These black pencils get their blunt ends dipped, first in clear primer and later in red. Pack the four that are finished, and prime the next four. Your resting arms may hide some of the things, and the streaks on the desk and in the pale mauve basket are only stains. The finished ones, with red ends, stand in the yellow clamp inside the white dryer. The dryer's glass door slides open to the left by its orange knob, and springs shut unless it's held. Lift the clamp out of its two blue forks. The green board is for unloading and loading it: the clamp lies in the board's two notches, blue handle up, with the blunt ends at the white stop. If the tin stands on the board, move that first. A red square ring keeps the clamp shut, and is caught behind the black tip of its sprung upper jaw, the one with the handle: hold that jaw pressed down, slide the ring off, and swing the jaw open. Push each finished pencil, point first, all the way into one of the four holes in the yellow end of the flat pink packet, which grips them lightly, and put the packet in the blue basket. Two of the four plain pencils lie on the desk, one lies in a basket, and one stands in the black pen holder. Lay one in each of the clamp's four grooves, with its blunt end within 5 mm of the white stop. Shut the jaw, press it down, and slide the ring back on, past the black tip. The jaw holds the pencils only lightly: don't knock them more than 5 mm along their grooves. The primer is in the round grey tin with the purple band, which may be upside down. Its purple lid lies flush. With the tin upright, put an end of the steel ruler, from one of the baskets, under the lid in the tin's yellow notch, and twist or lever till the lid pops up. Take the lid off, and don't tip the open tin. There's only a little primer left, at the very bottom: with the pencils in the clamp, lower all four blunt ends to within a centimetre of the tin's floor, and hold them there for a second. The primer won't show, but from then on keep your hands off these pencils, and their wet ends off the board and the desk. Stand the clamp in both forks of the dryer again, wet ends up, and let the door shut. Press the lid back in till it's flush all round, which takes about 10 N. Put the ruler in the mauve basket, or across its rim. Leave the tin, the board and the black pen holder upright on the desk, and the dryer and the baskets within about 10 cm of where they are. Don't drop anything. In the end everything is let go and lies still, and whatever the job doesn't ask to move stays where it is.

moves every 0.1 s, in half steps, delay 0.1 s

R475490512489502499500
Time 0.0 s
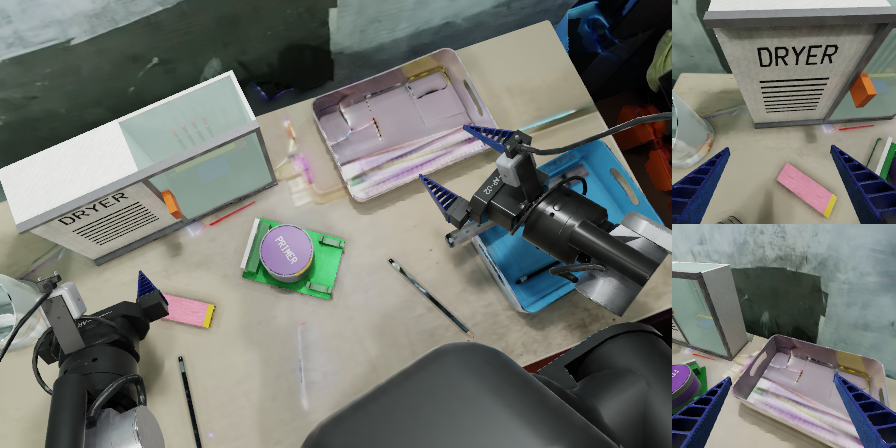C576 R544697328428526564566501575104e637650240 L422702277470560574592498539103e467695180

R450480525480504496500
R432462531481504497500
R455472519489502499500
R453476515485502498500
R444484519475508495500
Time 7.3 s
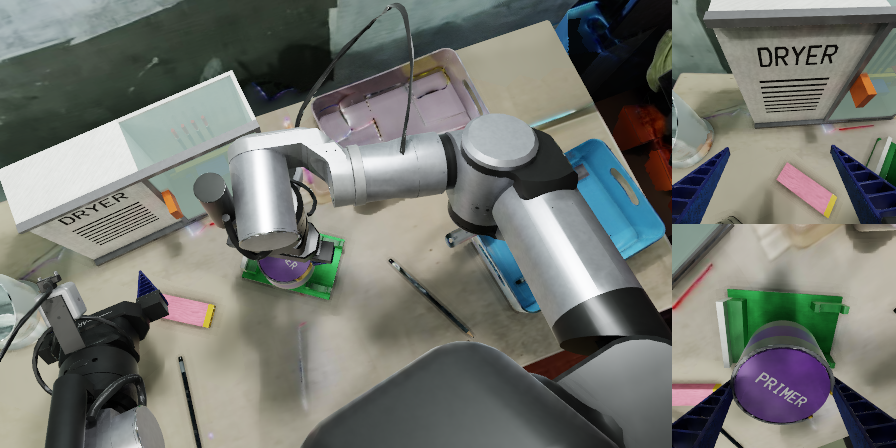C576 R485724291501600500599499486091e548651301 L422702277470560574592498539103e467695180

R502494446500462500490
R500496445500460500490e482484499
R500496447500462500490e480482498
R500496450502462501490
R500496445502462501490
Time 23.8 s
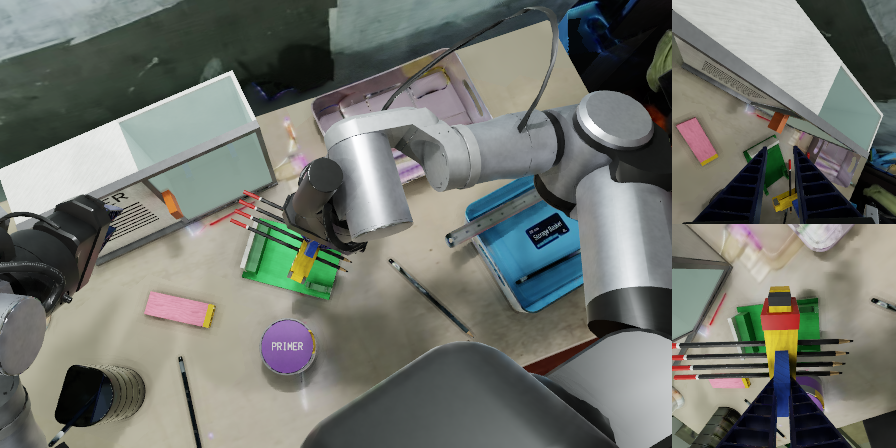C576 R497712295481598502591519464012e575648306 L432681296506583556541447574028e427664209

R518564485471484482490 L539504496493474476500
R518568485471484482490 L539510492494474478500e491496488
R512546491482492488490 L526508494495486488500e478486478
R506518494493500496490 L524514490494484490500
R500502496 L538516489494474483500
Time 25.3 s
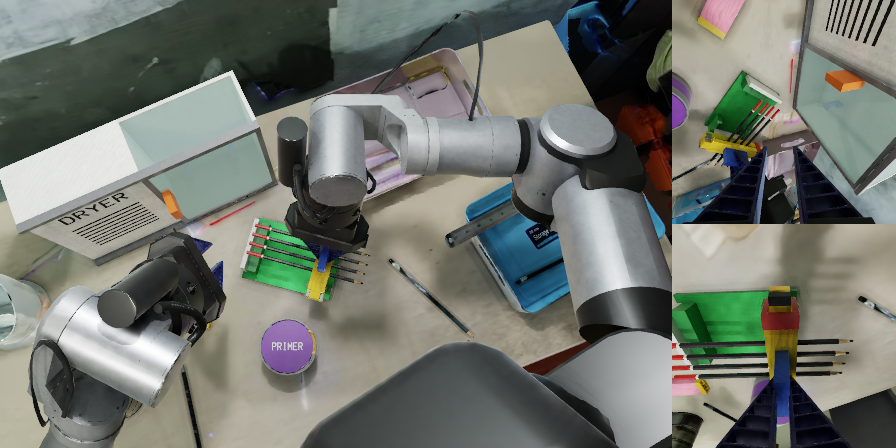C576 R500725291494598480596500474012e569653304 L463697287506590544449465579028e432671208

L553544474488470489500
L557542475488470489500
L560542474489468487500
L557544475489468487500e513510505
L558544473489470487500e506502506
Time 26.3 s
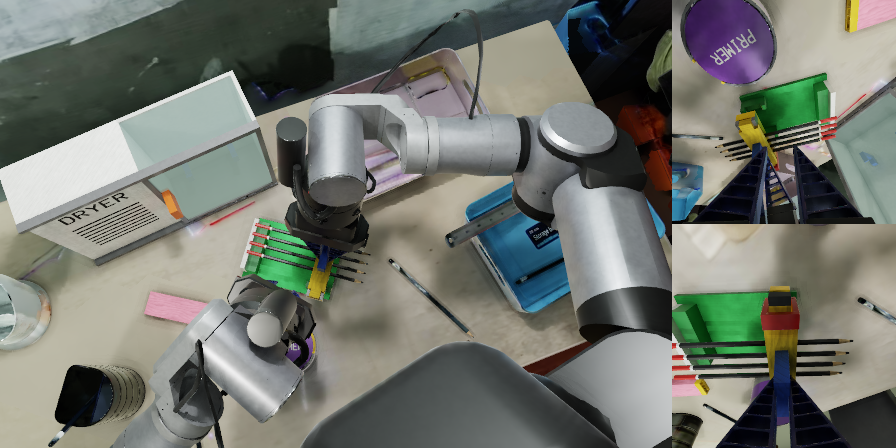C576 R500725291494598480596500474012e569652305 L486715277505595532410491543028e442679210

L516514491496492498500
L516512491497492496500
L518512492496490495500e491488511
L520516488496492495500e485480515
L512510495498494499500
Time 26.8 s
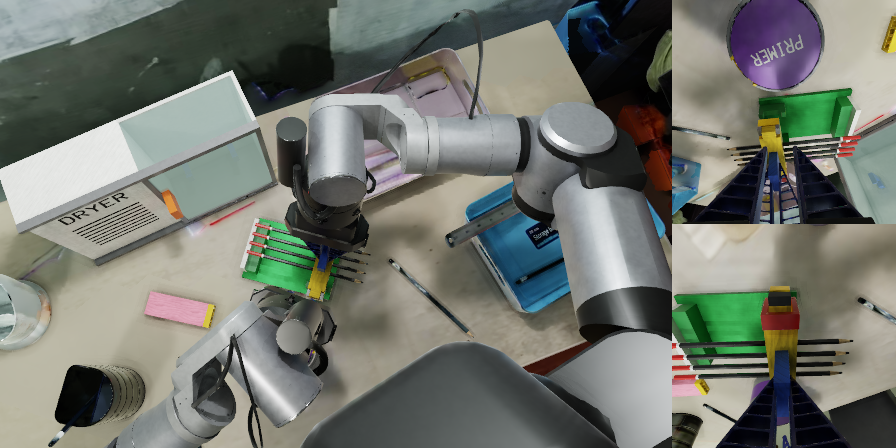C576 R500725291494598480596500474012e569652305 L492719274507596529406497533028e441677212

L511510492496494498500
L512508495496494498500e489482512
L511510492496494498500e482476515
L507508495498496499500
L508508493
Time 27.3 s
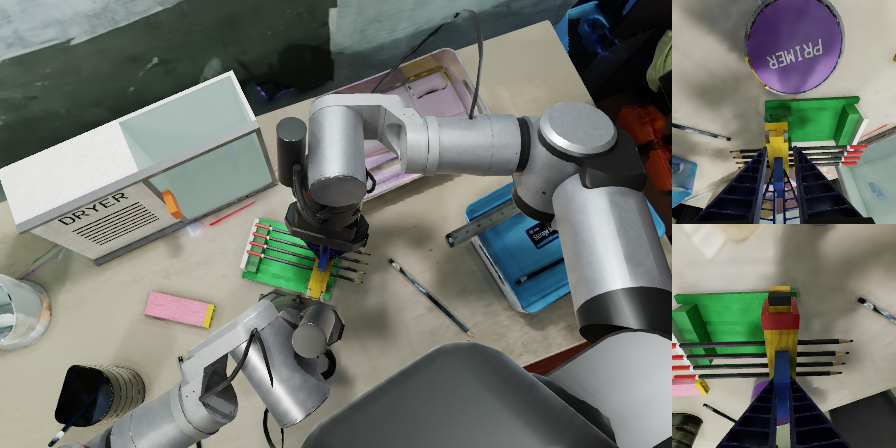C576 R500725291494598480596500474012e569652305 L494721273507596527404499527028e439673215

L506504497e492488507
L505504496e492488507
hold
hold
hold
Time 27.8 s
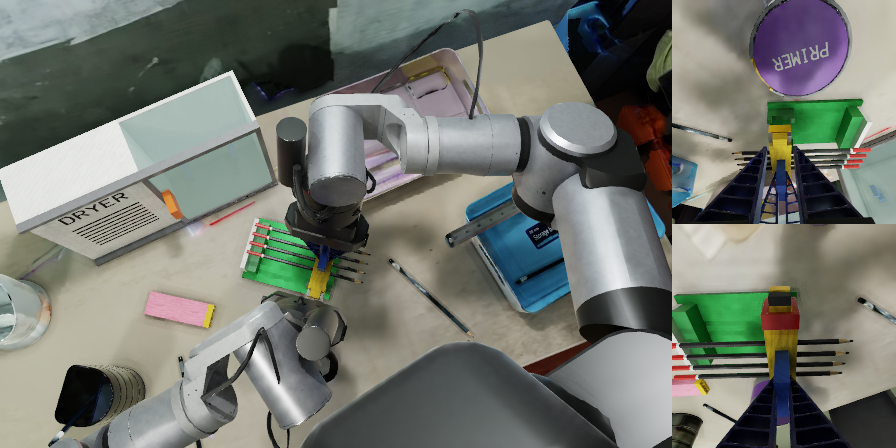C576 R500725291494598480596500474012e569652305 L495722273507596527404499526028e438672215

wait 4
R500514500498498499490
R497526501
R498522499
R503520499
R503522499
R504524497
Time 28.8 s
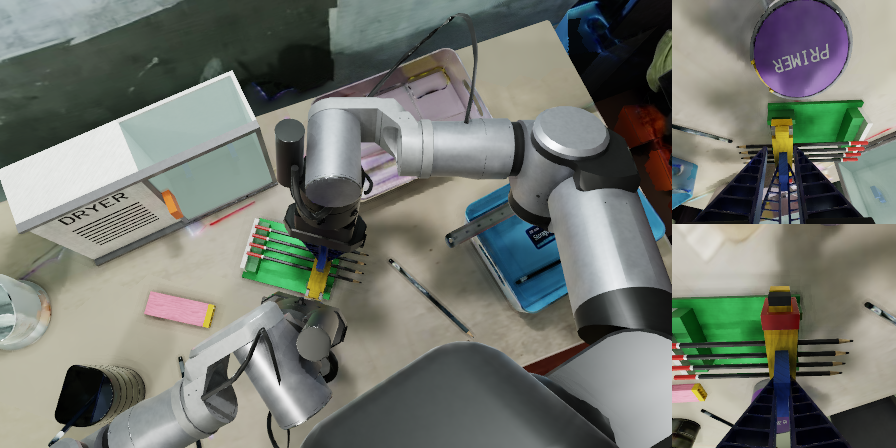C576 R500729292495598480597500474012e568654304 L495722273507596527404500527028e438672215

R501514498
R501510498
R501512498
R501514498
R503514499
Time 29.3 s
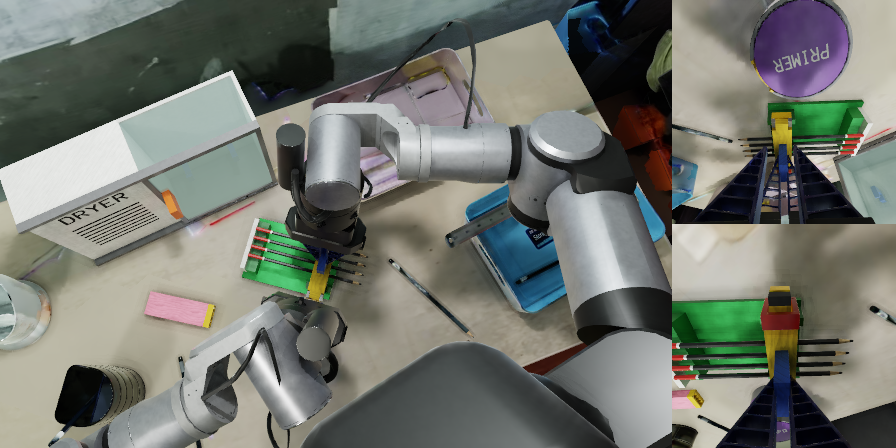C576 R500732292495598480597500474012e568655303 L495722273507596527404500527028e438672215

R503514499
R501512498
R501508498500498500519
R501504498500498500519
R503504499501498498515
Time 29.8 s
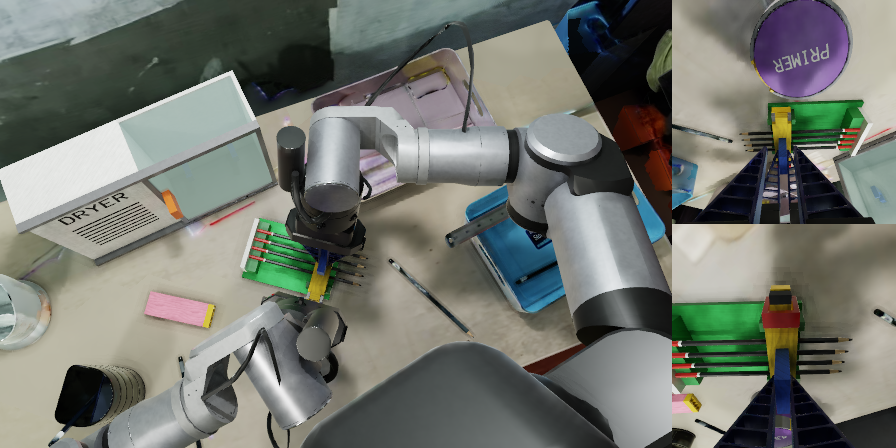C576 R500734292495598480597500475028e568656303 L495722273507596527404500527028e438672215

R503504499
hold
hold
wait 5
R503476515500500500513
R508450532502502501513
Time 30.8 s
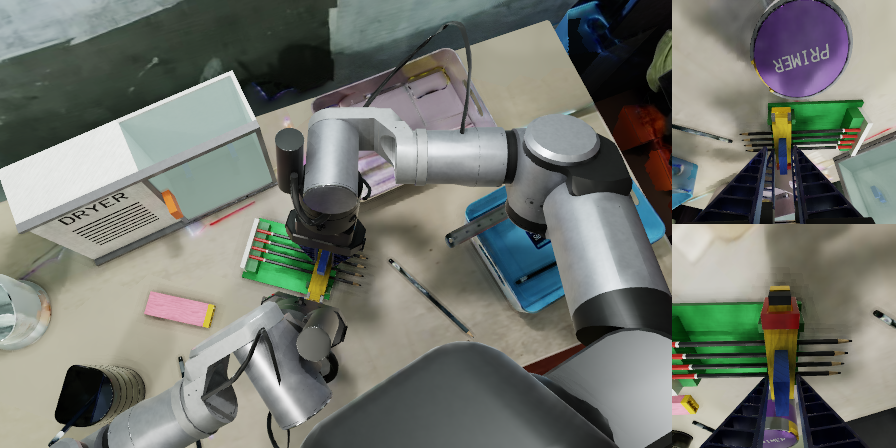C576 R501734292496598480597499476031e567656303 L495722273507596527404500527028e438672216

R505446537504502502508
R509472546506502501500 L507504529497498501500e505478532
R513494560507502499500 L515508556495498502500e520472555
R515500568510502499500 L514508570494498503500
R508520543505502498500 L513514567492498502500
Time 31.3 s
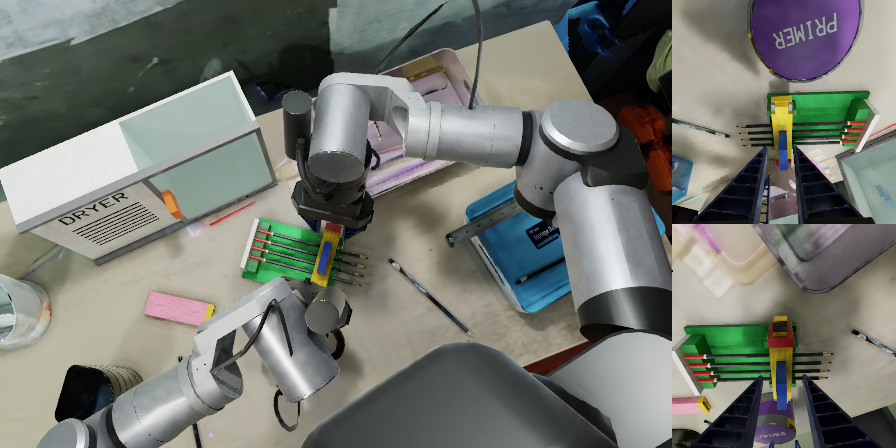C576 R503727303496599484597500475041e569651305 L497723279506597524403500526028e440668222

R504538518 L513516564495498502500
R503540504 L509512550496498500500
R503534499 L504522530e512484523
R499530497 L501528519e507488513
R501524494 L498526508
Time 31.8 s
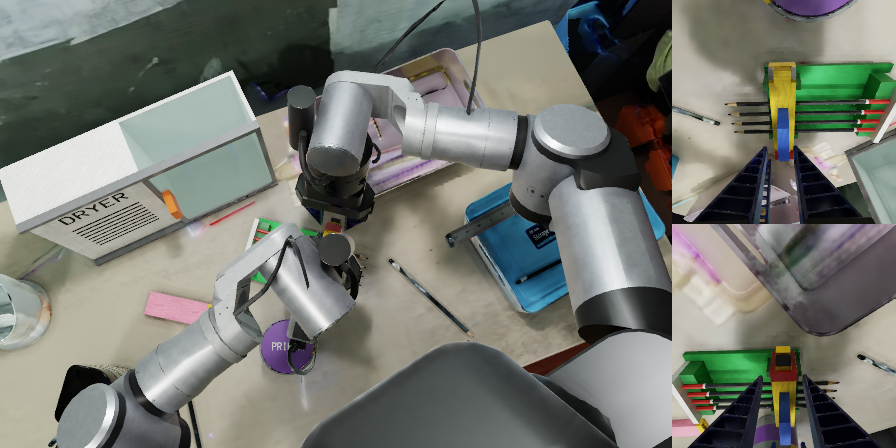C576 R504735307497599486597500475041e568653304 L500728292506598520403501525028e447665230

R500518496 L499522506
R499516497 L502520505
R499516497 L501520503
R501514498 L502518501
R502512496 L500516500
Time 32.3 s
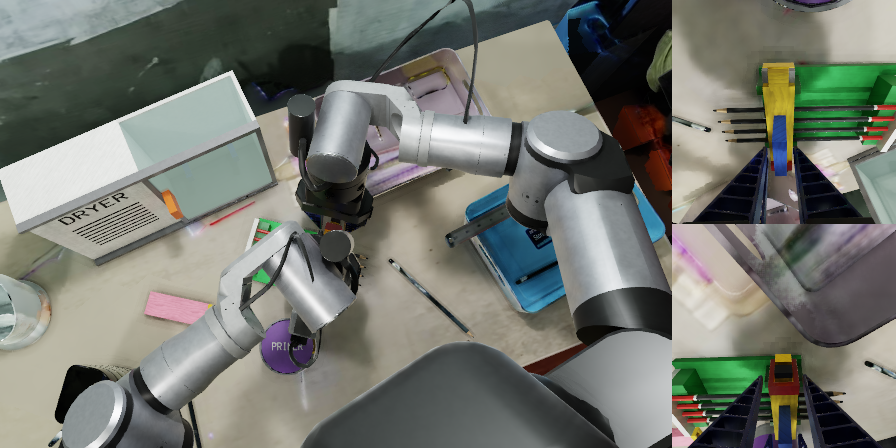C576 R504739307497599486597500474041e567655303 L500733293506598521403500525028e448666231

R501510498 L500512500e502494505
R501506498 L500508500499500502472e501492507
L497502501499500502472
L499502502499498502485
L500502500500498500490
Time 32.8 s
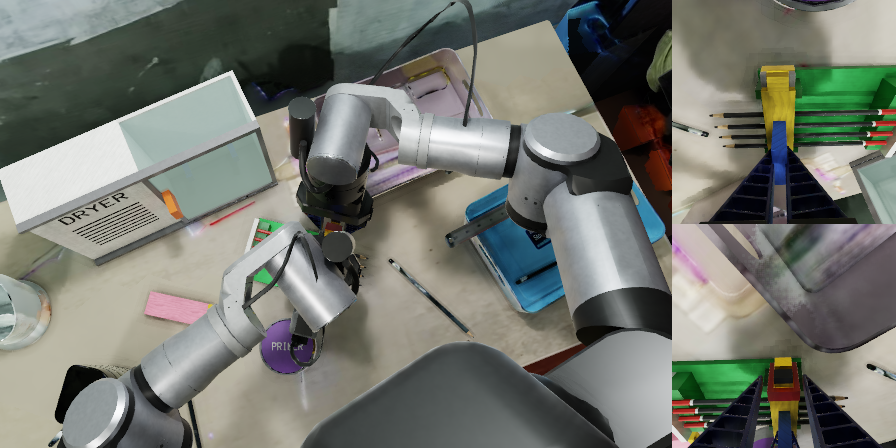C576 R504740307497599486597500474041e567656303 L500734293505598520403500525012e448665231

L500500500500500500490
L500500500500500500489
hold
hold
R500500500502500501479 L498506499
R500500500502500501479 L498510499
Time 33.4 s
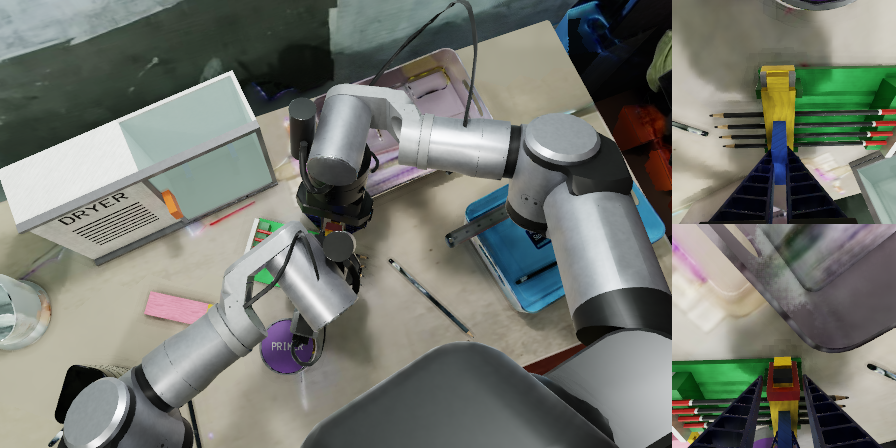C576 R504740306496599486597500474037e567656303 L500734293505598520403500525012e449665231

R500500500500500500487 L500512500
R500500500500500500493 L499512497
R500500500500500500493 L499510497
R498500499500500500493 L497510496
L497510496
L497510496
L497510496
L497510496
L497510496
R501498510 L498510495
R504498518 L498510495
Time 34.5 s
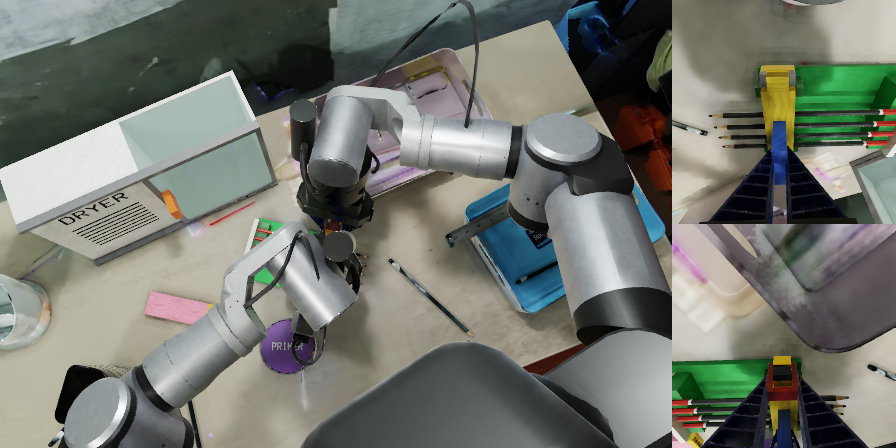C576 R504741307496599487597500474028e568656303 L501734294505598521403500525012e449665231

R505496523 L497510496
R504496523 L497510496
R505498523 L497510494
R505498521 L498510492
R505498523 L499510490
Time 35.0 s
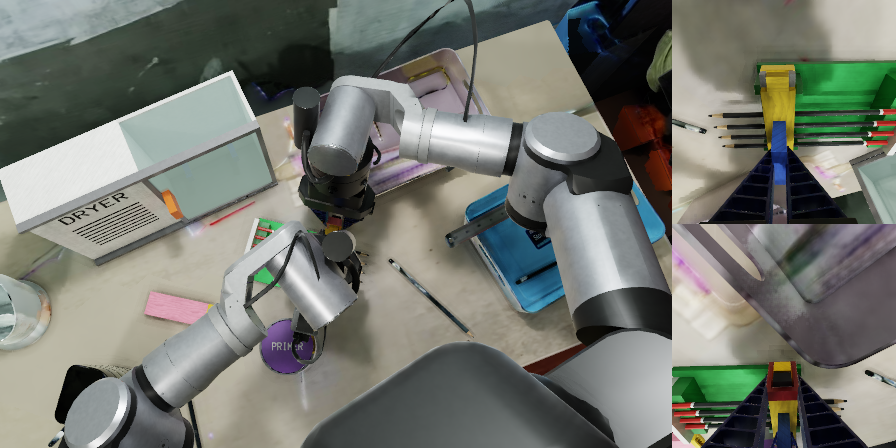C576 R505740309496599485597500475028e567655303 L501734295506597522403500525012e449665231

R508498527 L497510489
R508498532 L497510489
R507498524 L498510487
R504498514 L497510489
R502498505 L497510489
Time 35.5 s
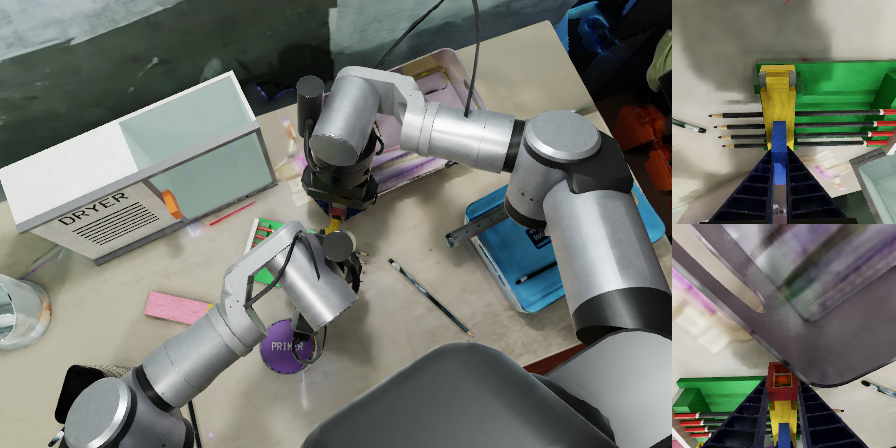C576 R506741314497599487597500474028e567655303 L501734295506597522403500525012e449665231

R499496502 L497510489
R497496501 L499510490
R497496501 L499510490
R499496502 L497510489
R499496502 L497510489
R499496502 L497510489
R499496502 L497510489
R499496502 L499510490
L499510490
L497510489
L497510489
L497510489
R480502507 L498500487503500499490
R461504513500498500490 L498488487511500497490
R471504507 L499492490508502498490
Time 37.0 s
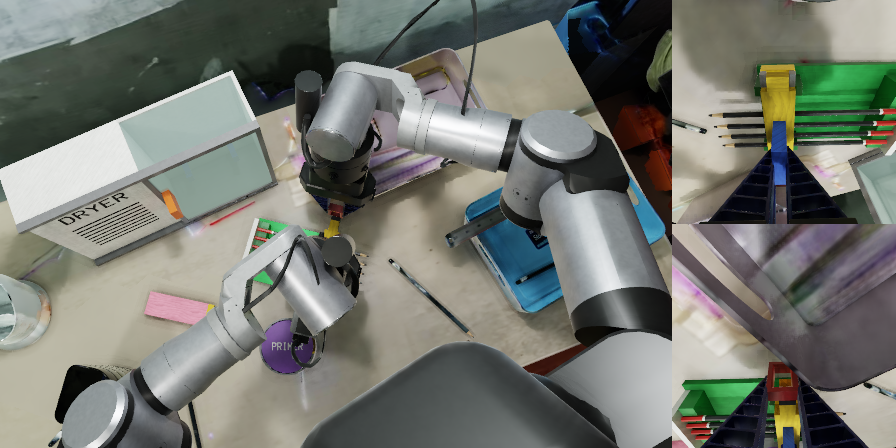C576 R504740315496599486597500475028e565654303 L500734294506597524403500524012e447666230

R485512506 L499492493513502498490
R487520507 L500490496519500495490
R487524502 L500490491522500494490
R498524504 L500490491522500494490
R502516501 L500494491514500496490
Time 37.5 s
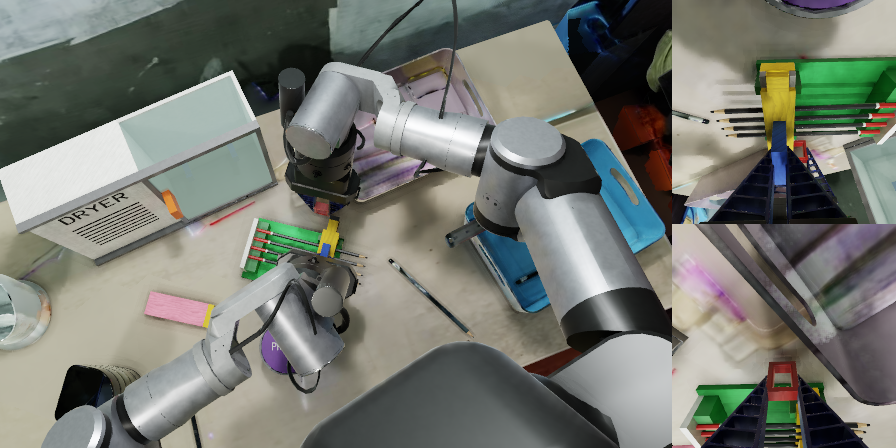C576 R499743317496599486597501475028e557655302 L500731293509592539403500524012e441669222

R503510499499500497515 L500494491514500496490e492524461
R503506499499500497515 L501490494519502495490e491532450
R501504498500500500512 L502494492512500495490
L501492494512500495490
R503504499 L500490496516500495490
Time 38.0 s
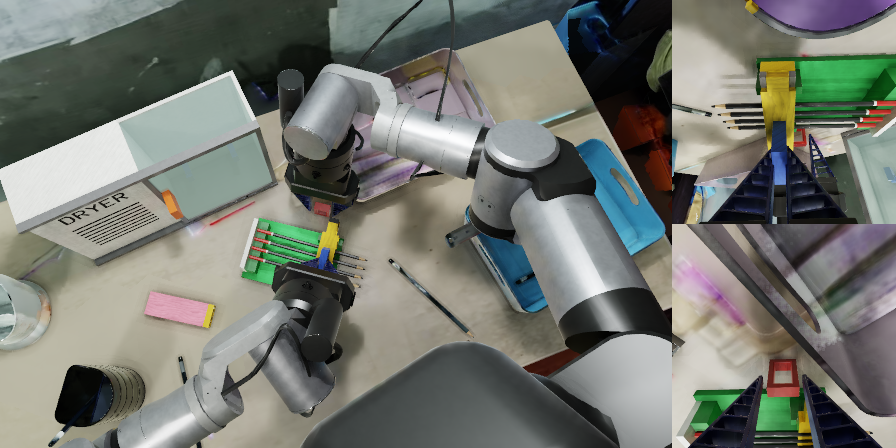C576 R499744317496599486597500475041e556656301 L500729291513585550403500525012e438674213

R503504499 L499496490514500496490
R503504499 L500496491514500496490e501526453
R503504499 L500492491516500495490e503530445
R503504499 L500494491513500493490
R503504499 L500496496506500497490
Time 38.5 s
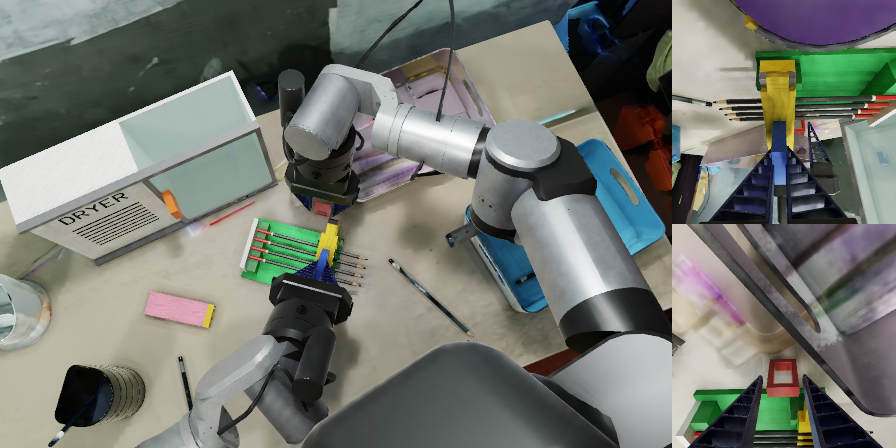C576 R499745317496599486597500475042e556656301 L499727289516577562403500525012e437678203

hold
hold
hold
R501470503 L502498501500500500519
R502440505 L502498501500500500519
R496430507503500499500 L500500500500500500516
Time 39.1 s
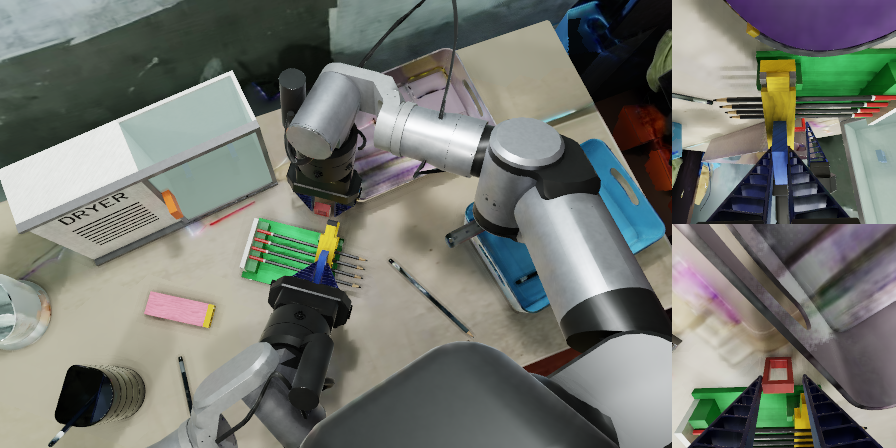C576 R500742317497599486597499475042e557655302 L499727289516576563403500525021e436678201

R488418493503506499470 L489460487498504504500
R482404483504510497470 L478422474496510507500
R473410478505512498482 L468430487498518512530e467466507
R472426473507514499500 L464464494498522517530e472470505
R478440474505514498500 L463486496494516515518
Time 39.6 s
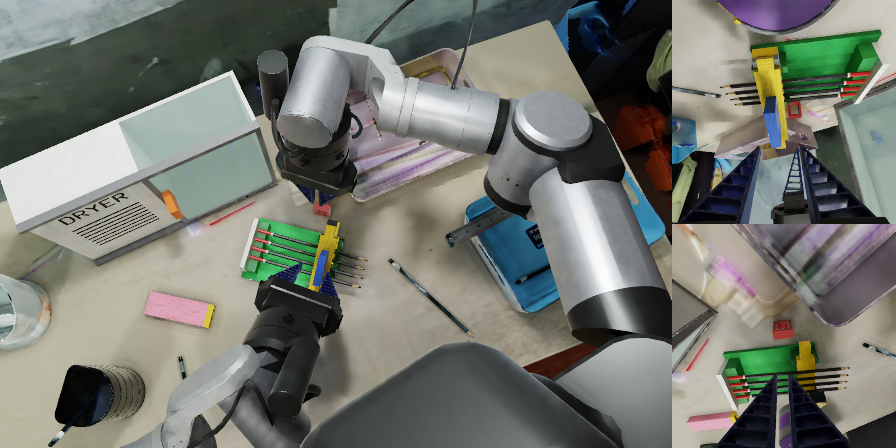C576 R497722314498599490594498465013e559647306 L495717285517579558406495534049e431673202

R472460468508520498500 L459488496492522518500
R465478460509528496500 L451488493491528520500
R467518457508522498500 L446492498493526521500
R474548465508516498500 L454496497492524518500
R484552471504514497500 L463498496495520513500
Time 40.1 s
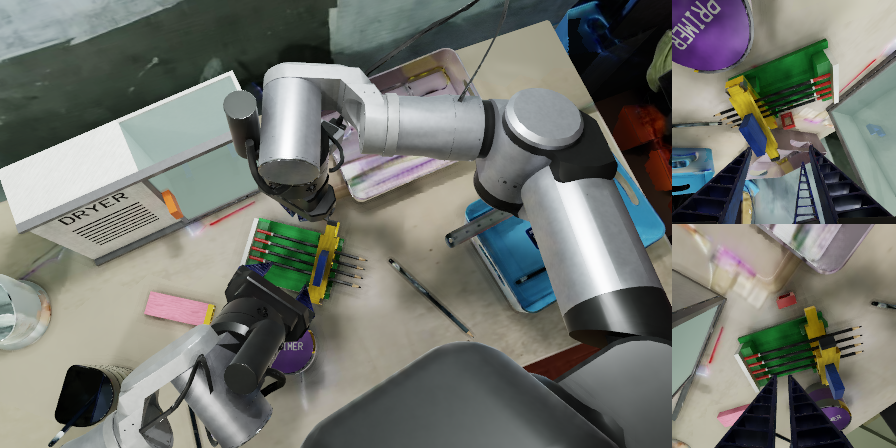C576 R489719305500600498583499444013e556646305 L484715282516587547420483558059e422660204

R488554477503510499500 L456498496494522515500e484474496
R488562484504510497500 L451502493490528518500e485470498
R496542486501550498500 L443502496490530518500
R498514495500590500500 L444506494489532517500
R500500500500602500500 L444508494489532517500
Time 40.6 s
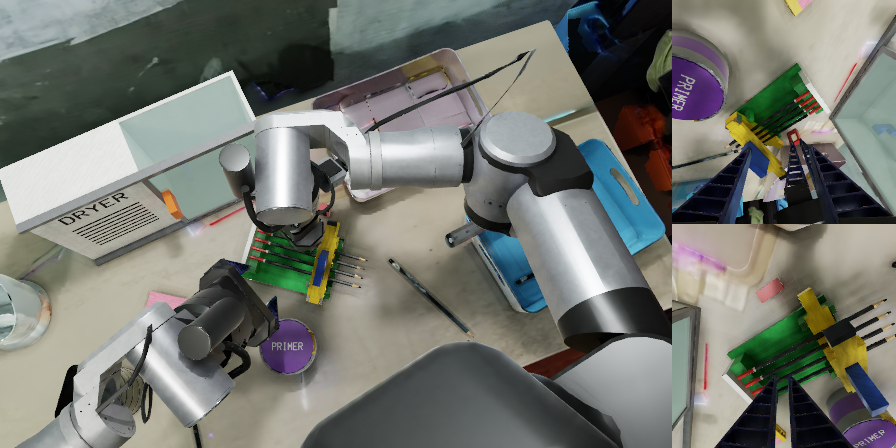C576 R487730302500600500555500416013e554653302 L473716279514593535441479578059e418652204

R499498497500602500500 L445510492490532515500
R498498495500600500500 L443514491488532514500
R498498495500600500500 L443516491488532514500
R497500496499556502500 L443518491489532512500e501496507
R497500496499512502500 L444520490487532511500e502500508
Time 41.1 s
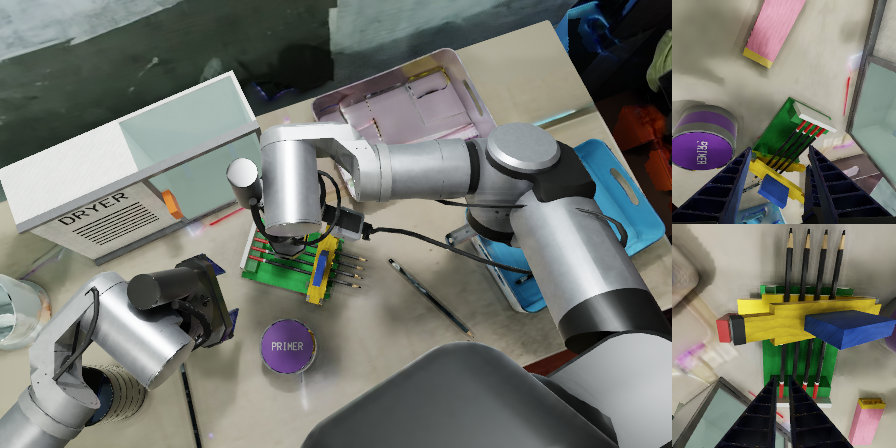C576 R487730302501600500475500403013e556657300 L460720276511597521473483595059e416646205

L449522490486532508500
L448524492486534508500
L450528491487530507500
Re498484508 L456526492490526506500
Re498484508 L465522492491520504500
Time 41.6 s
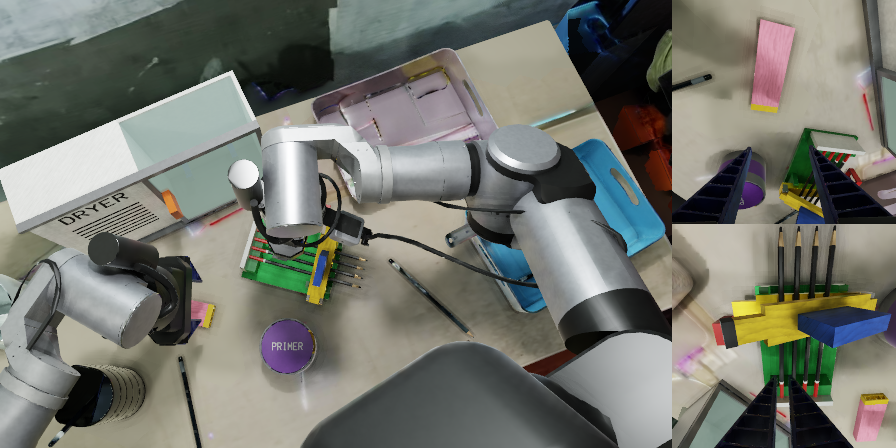C576 R487730301500600499475500403013e556657300 L449725274509599508500492600060e417646208

L473518494492516502500
L480516496494512503500
L484512496496510503500
L486510497497508501500
L488508498497506501500
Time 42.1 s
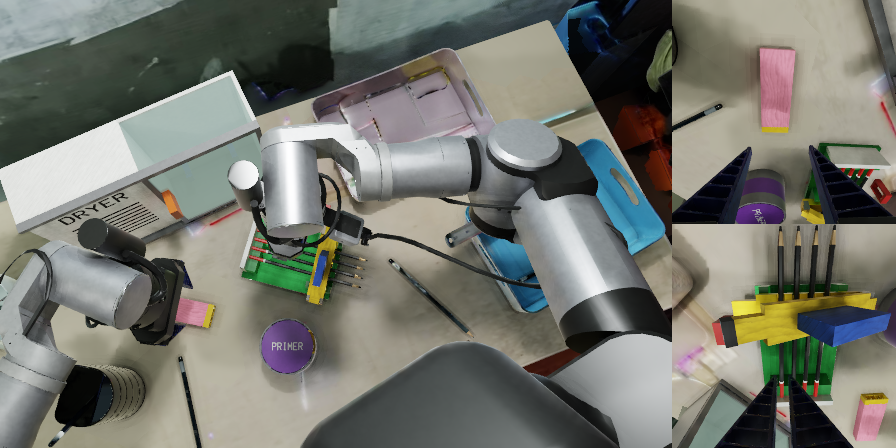C576 R487730302500600500475500403013e556656301 L444729272508600502514497599060e419647210

L489508499497506501500
L489508499497508501500
Re499488506 L489508499497506501500
Re499488506 L492506498497504501500
L496502500
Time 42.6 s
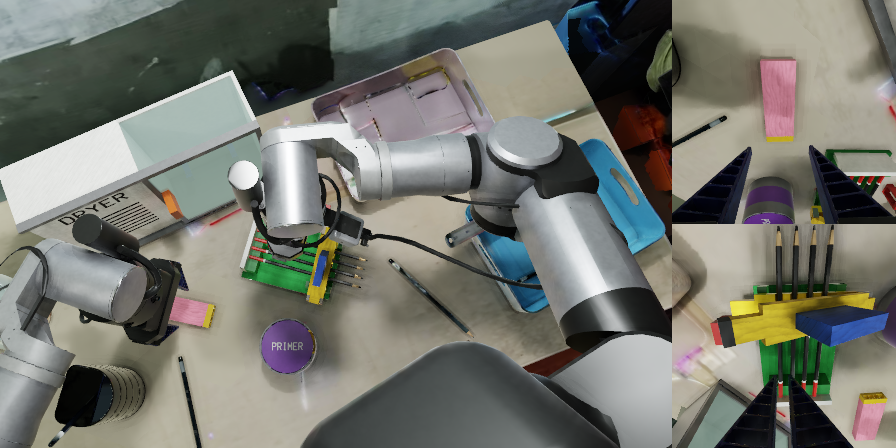C576 R487730302500600500475500403013e556655302 L441732272507600499520499598060e419647211

hold
hold
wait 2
R500522500 L501526498
R499540502500502500500 L504548497
R503546499501504498500 L506554494497502501500
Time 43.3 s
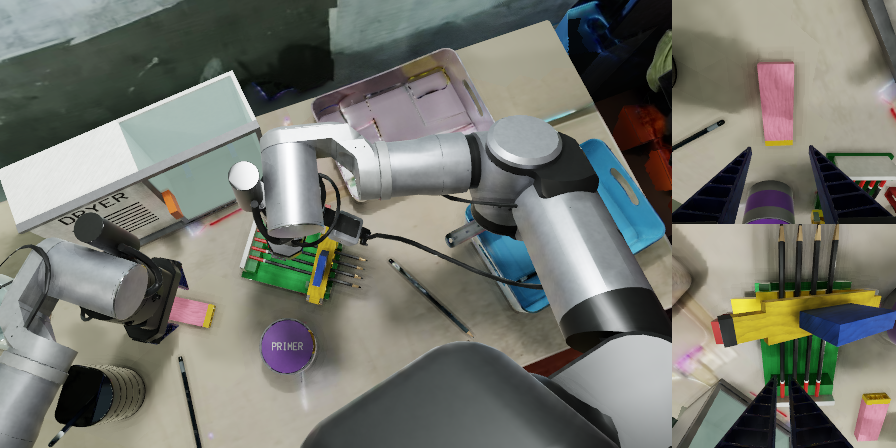C576 R487733302500600500474500403013e556655301 L441736272507600499521499598060e420649212

R503528499 L503532495
R501522498 L501524498
R500520500 L499526497
R502520496 L502526496
R503514499 L499520497
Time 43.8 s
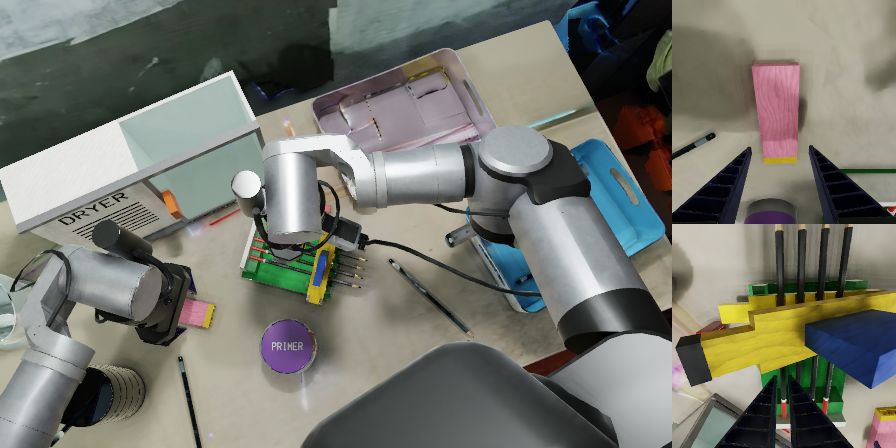C576 R487739302500600501473501404013e555658300 L442743271507600498521500598060e422652213

R501508498498500499487 L499516497
R501504498500500500487 L499514497
R501502498 L501514498
R502504496 L501514498
R503504499 L499516497
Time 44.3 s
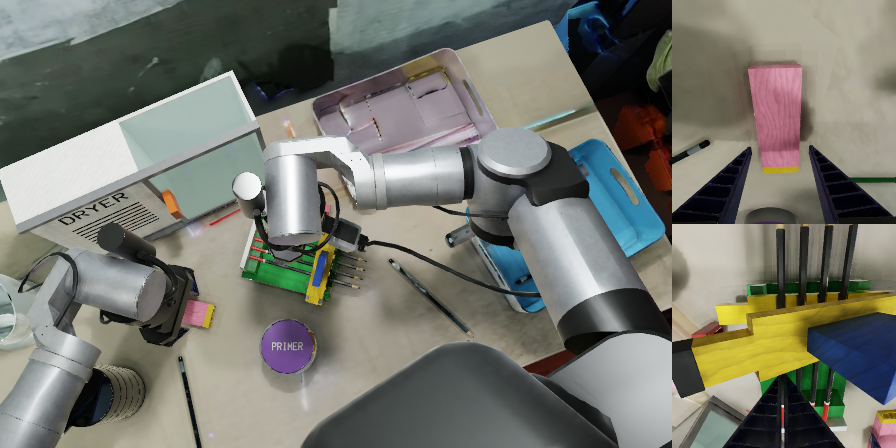C576 R486739302500600501473501404005e555658300 L442746271507600498521500598060e423654213

R503504499 L499514497
R503504499 L499508497500500500460
R503504499 L498504499500500500460
R503504499 L498502499500500500460
L498502499500500500462
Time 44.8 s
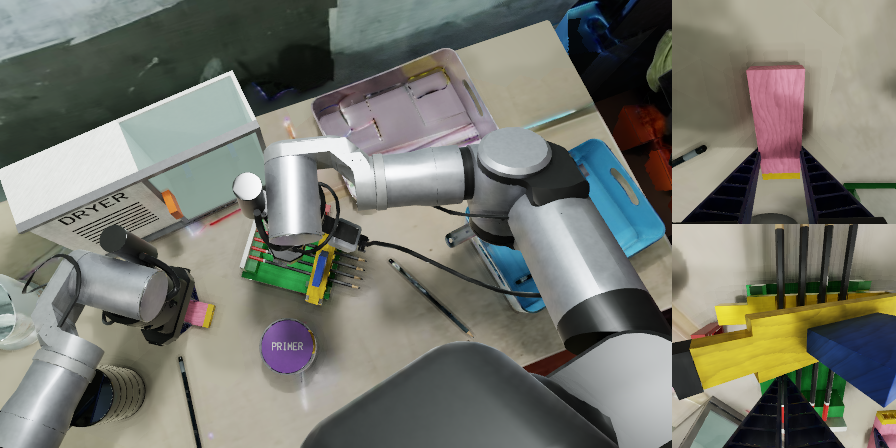C576 R486739302500600501473501404005e556658300 L442748271507600498522500598039e424655213

L498502499500500500462
L498502499500498500462
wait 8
R505492498498498499496 L501472498
R511482497498494499496 L501442498
R507482499 L501448507
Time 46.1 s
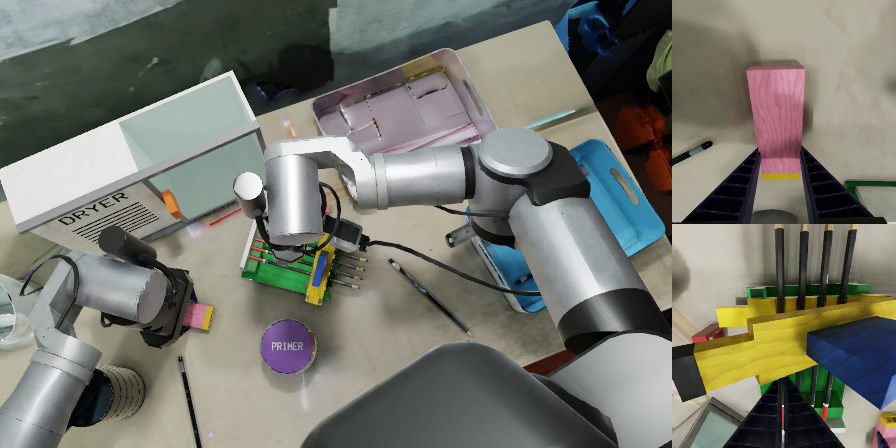C576 R488738302501600500475500403004e557657300 L442743270507600497520501598039e422653212

R509476525 L510454510509506500490
R518468551 L519450506512508500490
R522464563 L521444512516508500490
R522460556502508501496 L526462515518510501490
R523456554502514501496 L532476513521512500490
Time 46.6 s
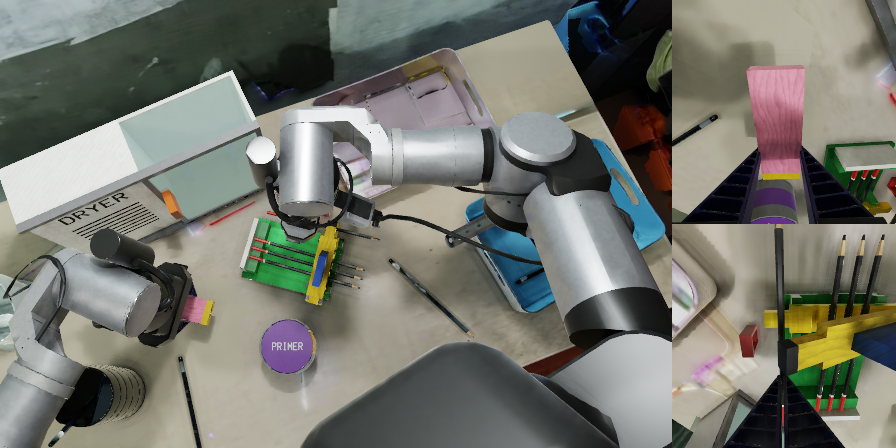C576 R492733310501600500475500403004e560654303 L445733272506600506525492597039e419648208

R523452554500516500496 L536484509521512500490
R521446548500524500496 L535484510525512500490e492512466
R520440546502530501496 L543482513528514499490e494516465
R513454530501522503496 L533486507519510499490
R511454529501522503496 L535486508519510499490
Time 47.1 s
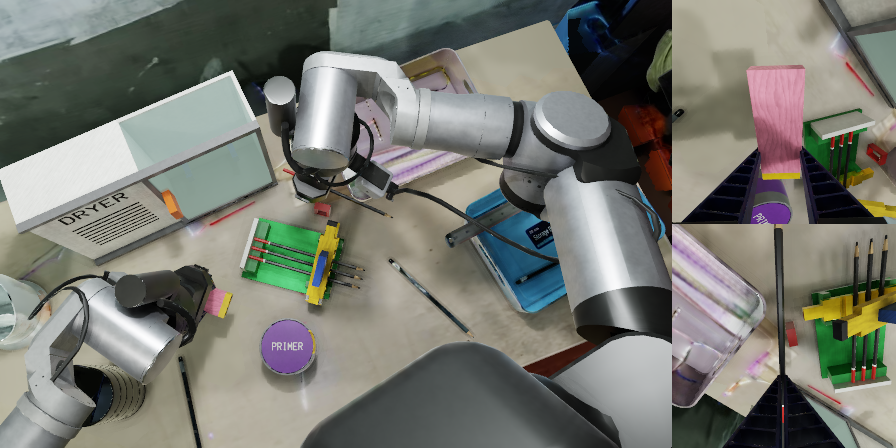C576 R498721322501600500456501410004e565647306 L454729275508596526535473590039e416649201

R517446532500530500496 L536484513525512500490
R510452531502524501496 L533488507521510500490
R502478513499508502496 L535486508521510500490
R499494502 L543482513527514501490
R499496502 L553480511531516501490
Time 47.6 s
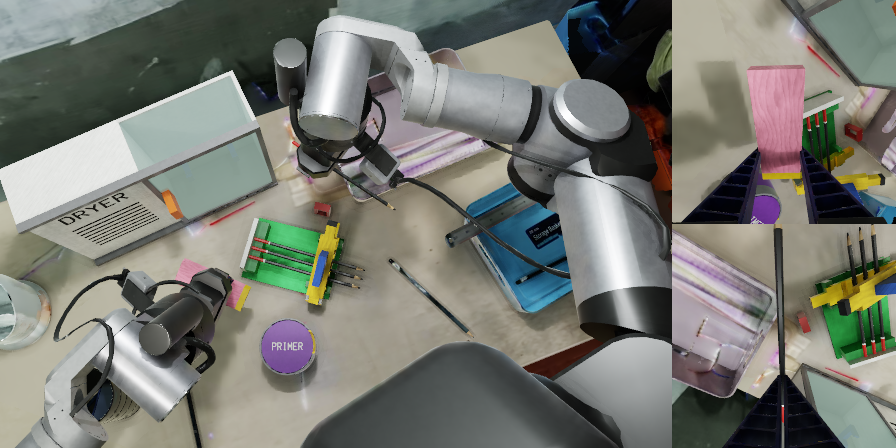C576 R501713328500600500443500418005e567643308 L462725279510589544543456579039e416652196

R499496502e503482504 L552482508530516500490
R498496499e502480505 L553484507530516499490
R501496503 L550482509530516499490e513538464
L532492500523544529490
R497496501 L513494501519570556490
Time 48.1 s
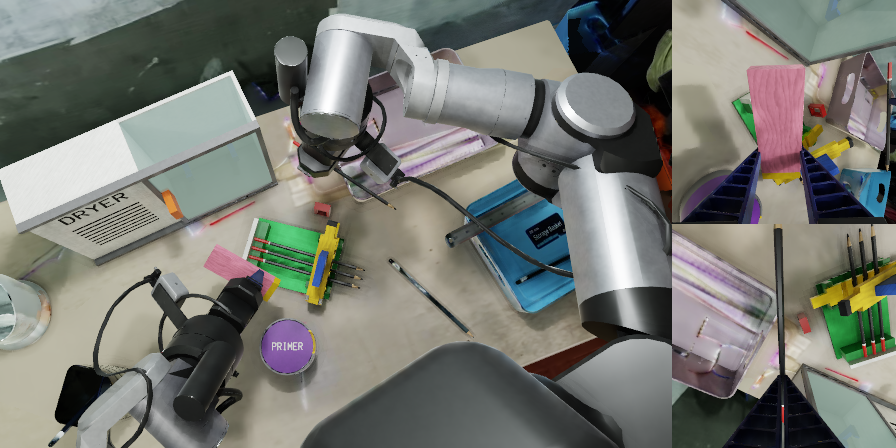C576 R501713328500600499443500418005e568641308 L473721282516575564558440555039e417657190

R497496501 L502496501520580568490
L500498500519580570490
L501498498517578569490
L502496501519578570490e496474528
Re501486503 L502496501519578570490e498478524
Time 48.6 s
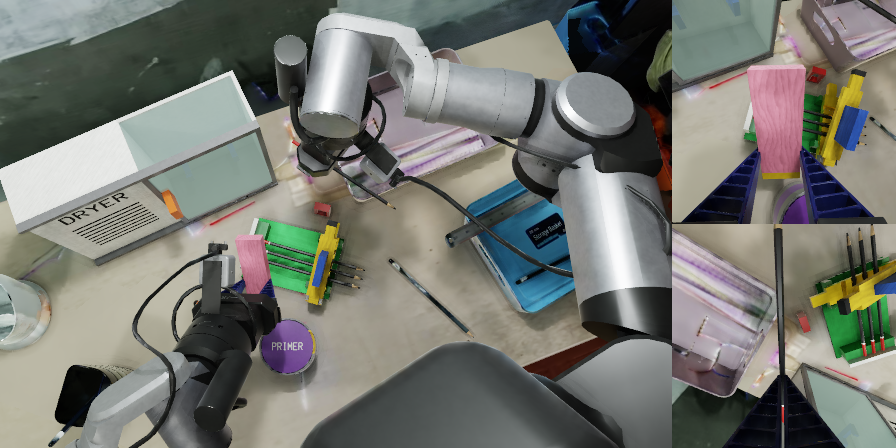C576 R501712328500600500443500418005e567641308 L474720282517574565599488488039e415648197

Re501486503 L505498498518578567490
L504498500518580567490
L501500498517578569490
L500498500519578570490
L503498499519580570490
